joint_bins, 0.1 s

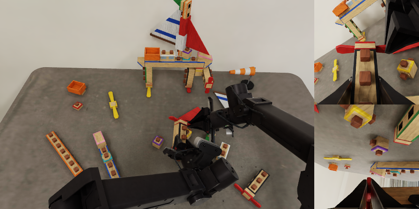R joints 10 110 83 -35 -47 111, 416 -104 125, 16 77 -61, -98 8 -16, 4. L joints -66 124 90 -16 -72 -14, 350 -68 139, 94 22 -27, 3 -82 -56, 31. Camera 6 11 716, 65 0 -76, 2 -100 1

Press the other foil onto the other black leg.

128 128 128 128 128 128 0 128 128 128 128 128 128 1
